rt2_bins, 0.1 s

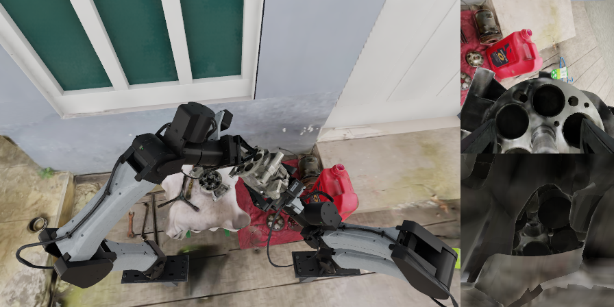R 171 -48 320, 48 70 52, 71 -67 24, 92. L 192 -3 376, 30 -76 -58, -29 -65 70, 60. Camera -154 36 900, 56 -1 -83, -3 -100 -1

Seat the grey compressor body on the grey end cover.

0 128 128 128 128 128 128 120 128 129 129 128 128 128 102
